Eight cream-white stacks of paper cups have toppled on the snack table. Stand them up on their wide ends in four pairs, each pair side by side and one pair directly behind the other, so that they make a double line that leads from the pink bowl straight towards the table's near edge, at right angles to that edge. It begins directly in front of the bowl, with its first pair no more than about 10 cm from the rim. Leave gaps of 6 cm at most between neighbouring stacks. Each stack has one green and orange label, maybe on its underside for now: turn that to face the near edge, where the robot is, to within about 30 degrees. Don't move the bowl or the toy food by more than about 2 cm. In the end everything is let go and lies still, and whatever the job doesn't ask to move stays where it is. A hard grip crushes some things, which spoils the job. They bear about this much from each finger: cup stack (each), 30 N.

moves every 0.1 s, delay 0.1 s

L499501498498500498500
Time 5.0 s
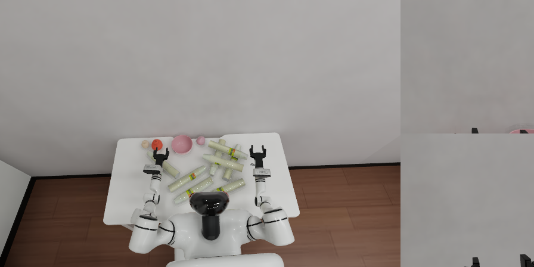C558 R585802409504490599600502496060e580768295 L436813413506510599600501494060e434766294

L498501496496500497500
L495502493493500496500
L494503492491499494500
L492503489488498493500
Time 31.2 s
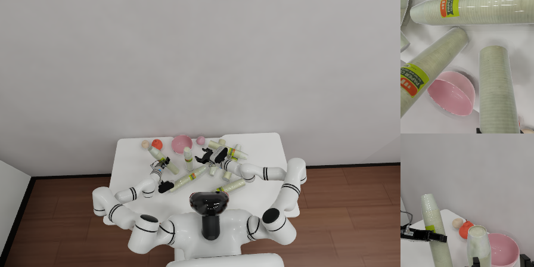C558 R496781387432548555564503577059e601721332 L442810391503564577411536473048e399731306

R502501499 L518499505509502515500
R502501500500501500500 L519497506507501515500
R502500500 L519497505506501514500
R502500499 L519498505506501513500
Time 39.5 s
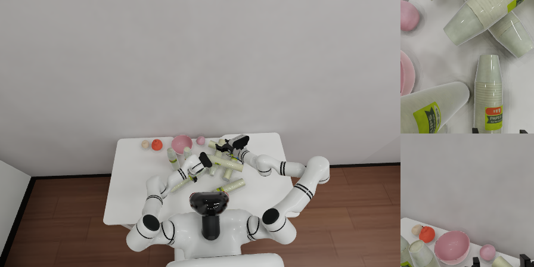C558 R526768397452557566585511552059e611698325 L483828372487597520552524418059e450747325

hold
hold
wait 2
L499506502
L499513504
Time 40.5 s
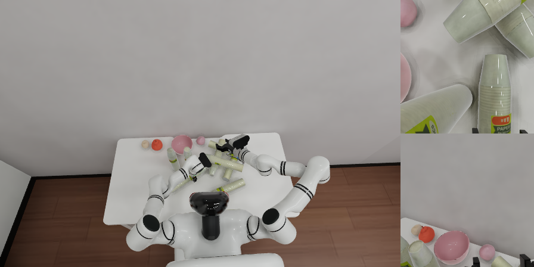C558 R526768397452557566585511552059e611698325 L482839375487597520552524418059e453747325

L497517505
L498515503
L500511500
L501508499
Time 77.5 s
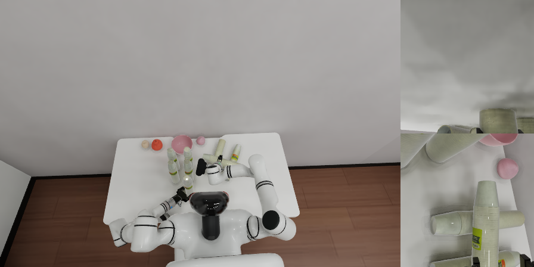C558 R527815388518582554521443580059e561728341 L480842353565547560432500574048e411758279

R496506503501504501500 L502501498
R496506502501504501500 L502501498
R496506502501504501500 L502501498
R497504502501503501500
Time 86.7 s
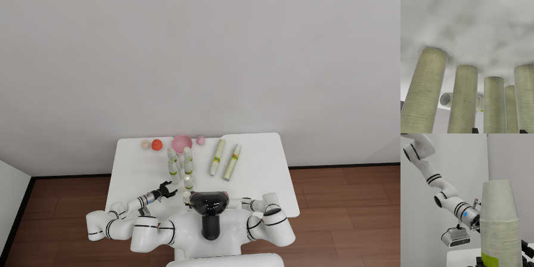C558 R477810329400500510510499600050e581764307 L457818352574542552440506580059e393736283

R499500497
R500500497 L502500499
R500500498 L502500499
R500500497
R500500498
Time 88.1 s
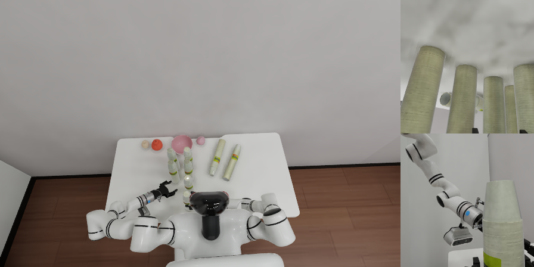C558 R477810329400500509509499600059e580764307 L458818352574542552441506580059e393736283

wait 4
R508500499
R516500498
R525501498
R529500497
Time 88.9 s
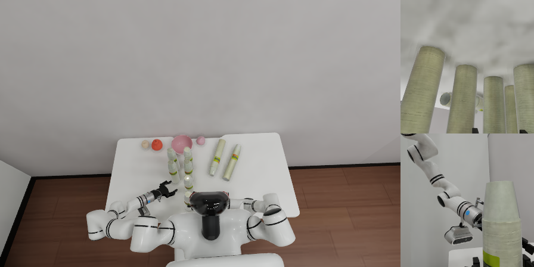C558 R482810328400499509509499600059e584763306 L458818352574542552441506580059e393736283

R529500497
R527500498499501499500
R521499505497503498500
R516499512495504497500
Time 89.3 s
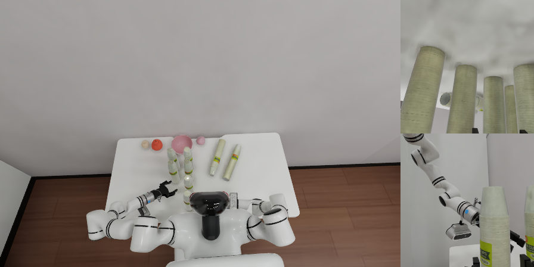C558 R493810328401501510510501599059e591760305 L458818352574542552441506580059e393736283

R510498522493507495500
R507497528491510494500e525487495
R505496533489511494500e522488494
R505498536489512494500
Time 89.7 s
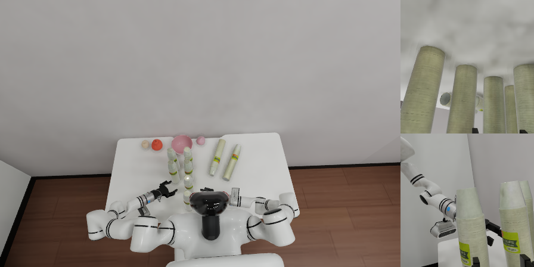C558 R496810338403512521523513597059e600755305 L458818352574542552441506580059e393736283

R507498537488512494500
R510500535487512495500
R513502536488512495500
R515504534487511495500
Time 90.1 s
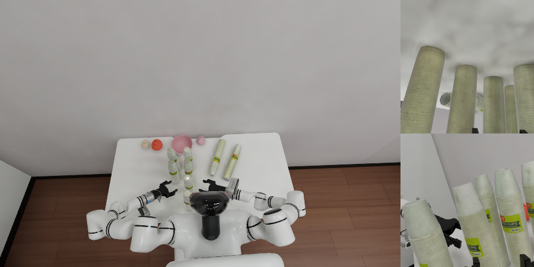C558 R499811353410526534541528587059e605751306 L458818352574542552441506580059e393736283

R509501521493507497500
R510502521493506497500
R515505527488509497500
R513503523493507497500
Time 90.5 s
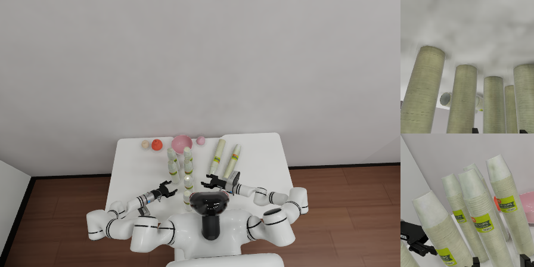C558 R504813363416536540552538576059e607747309 L458818352574542552441506580059e393736283

R511503521493506497500
R515506527488509496500
R512503522493507497500
R510502521493506497500
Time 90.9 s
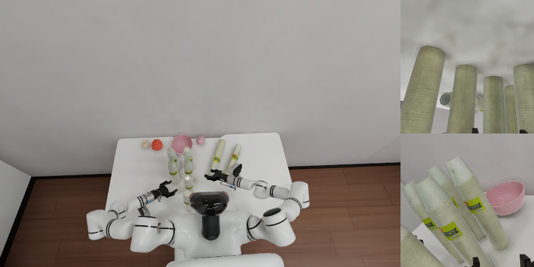C558 R509815372422545543561544566059e607742314 L458818352574542552441506580059e393736283

R514506526488509496500
R510502520493506496500
R510504519493507496500
R513506526488510496500
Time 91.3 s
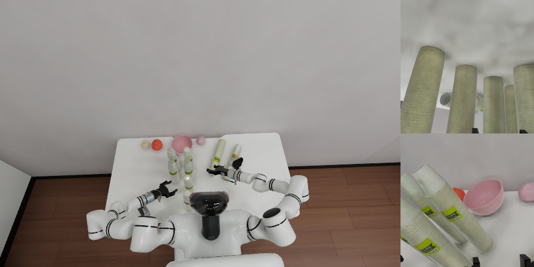C558 R513818380430556544571549551059e605737321 L458818352574542552441506580059e393736283

R514504532488512495500
R515506531489512493500
R513507526489513494500
R512506524490513494500
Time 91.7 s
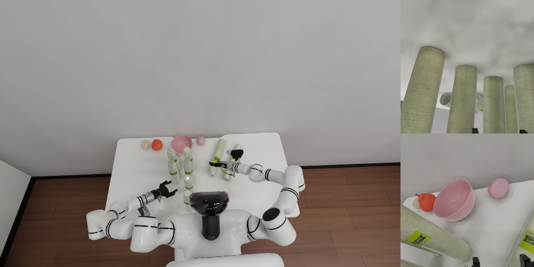C558 R519820392443569545582550528059e600732329 L458818352574542552441506580059e393736283

R510508518491514494500
R508506516492515494500e488516500
R507508509493516495500e488523496
R508508505495517496500
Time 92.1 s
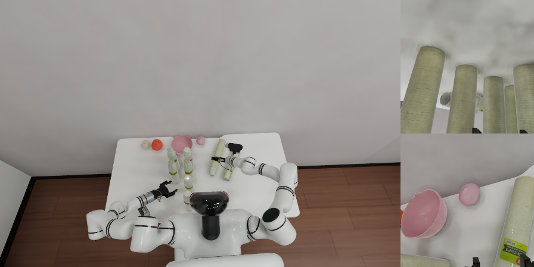C558 R523824399460579547590544502059e594735331 L458818352574542552441506580059e393736283

R506509498497516495500
R502507496498514496500
R499505495499510497500
R501503496500508498500
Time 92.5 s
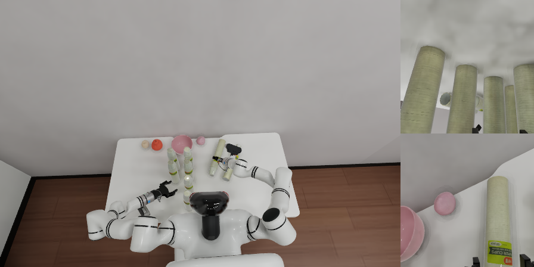C558 R526827398476582552591538482059e589742329 L458818352574542552441506580059e393736283

R501504494500508498500
R501504494500508498500
R500504494500508498500
R500502496500506499500
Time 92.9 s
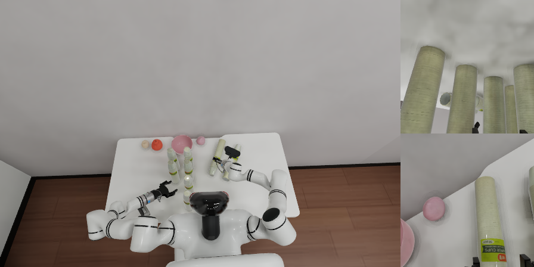C558 R527829397485582554589535471059e585745328 L458818352574542552441506580059e393736283

R499501498
hold
hold
hold
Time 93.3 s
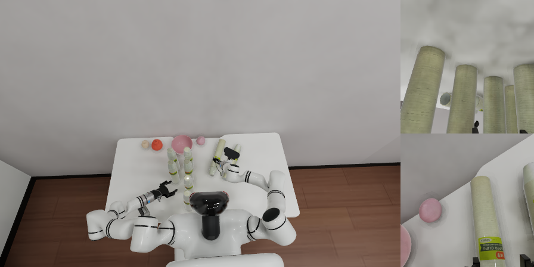C558 R526829396486583555588535469059e583746328 L458818352574542552441506580059e393736283

R501502508
R502505515
R502512523
R500518526
R499521523
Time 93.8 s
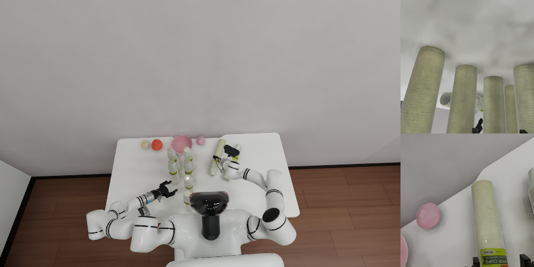C558 R527834404486583555589535469059e578746329 L458818352574542552441506580059e393736283

R496521518
R495519513
R496515511
R497510509
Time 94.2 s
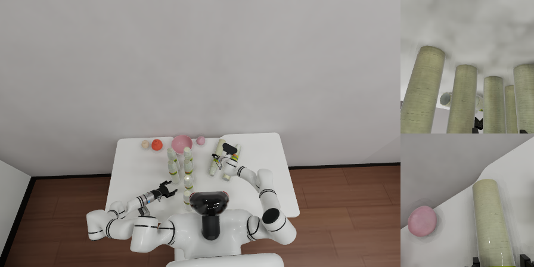C558 R526842410486583554589535469059e569747330 L458818352574542552441506580059e393736283

R498507506
R498503503501500501494
R499501501501500501494
R500500500500500500488
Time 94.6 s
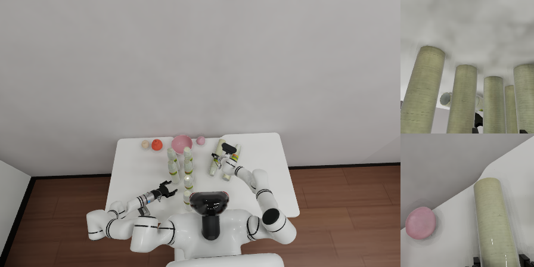C558 R525844412486582555588536469054e565748330 L458818352574542552441506580059e393736283

R499499500500500500488
R500500500500500500488
R500500500500499500488
R500500501500499500488
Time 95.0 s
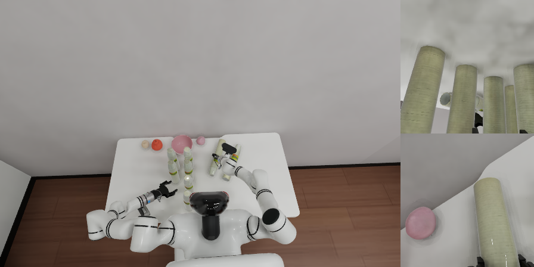C558 R525844412485582555588536470046e565748330 L458818352574542552441506580059e393736283

R500500501500500500488
R500500500500500500494
R500500500500500500494
R500492500500500500494
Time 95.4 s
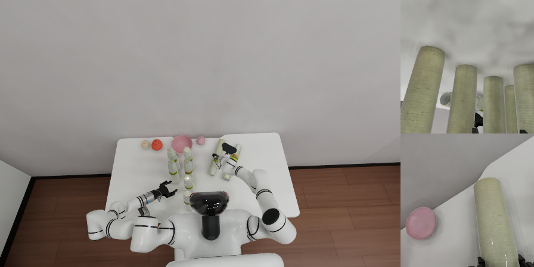C558 R525844412485582555588536470046e566747331 L458818352574542552441506580059e393736283

R500485500500500500504
R500474501
R500468500
R500465501
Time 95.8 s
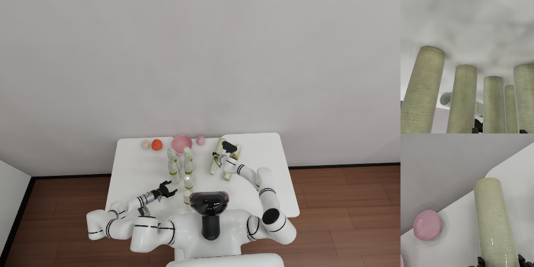C558 R525835411486582555588536469046e572745332 L458818352574542552441506580059e393736283

R500465501
R500478501
R498492502
hold
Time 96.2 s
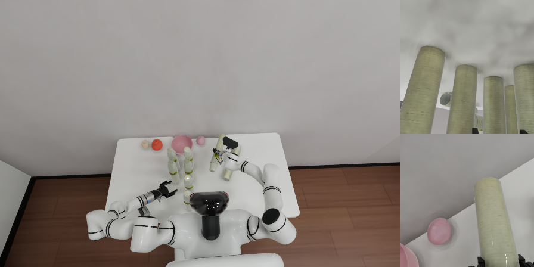C558 R526826411486582555588536470046e577741334 L458818352574542552441506580059e393736283

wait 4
R500500501501500503500 L500495499499500499500
R502500501501500505500 L500490499498499499500
R506501501502500508500 L498485499497498499500
R505501502503500511500 L497481499496498498500
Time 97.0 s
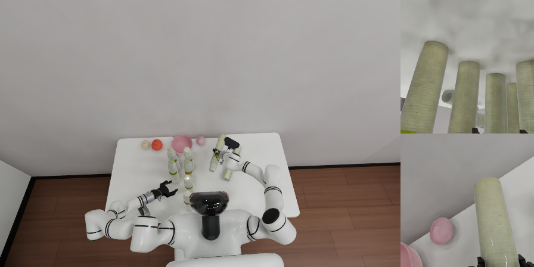C558 R525826412479580556585543471046e581742332 L458814351575542551440510580059e392732283

R506503500503500514500 L497475500494497498500
R506503500503501517500 L498472500494496498500
R507503498503502517500 L500467500493496497500
R507504496502501517500 L500466500492495496500
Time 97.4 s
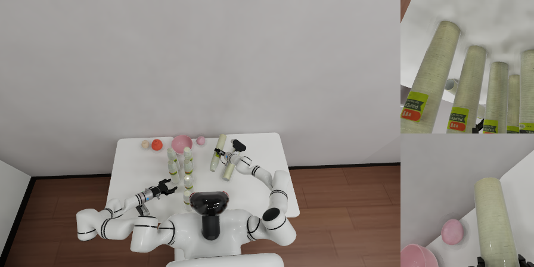C558 R527827412462571560573563472046e589745327 L459803351574543551437521575059e388723281

R505504495501500511500 L499477502496497498500
R506502494501502509500e509500494 L501477503496497498500
R498501487500502512500e509495498 L503471504493495497500
R501505488498503509500 L504475504495496497500
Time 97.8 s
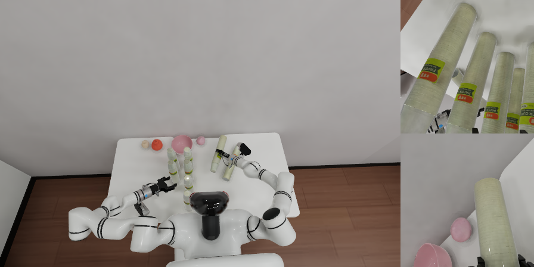C558 R527828409451562561558575470046e594745323 L460791352574544552434531568059e386713281

R495502481499502507500 L506478506495497498500
R489499472497506512500 L509475509493495497500
R491502474495506510500 L508478508496497497500
R491497477495507507500 L510482508495497497500
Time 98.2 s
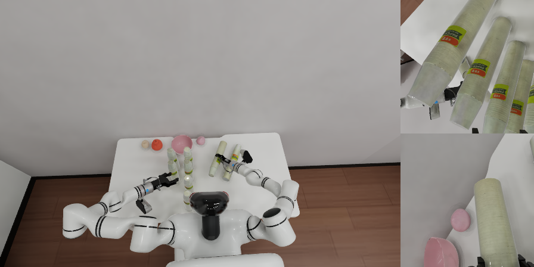C558 R525829399447559561549580464046e596753313 L463782355573544552432539562059e386704282

R487492473494509508500 L515480512493495497500
R490495477494508507500e479530455 L514482509496497498500
R494491485494508504500e477521468 L517485509495497499500
R494486487492511505500 L523484512492496498500
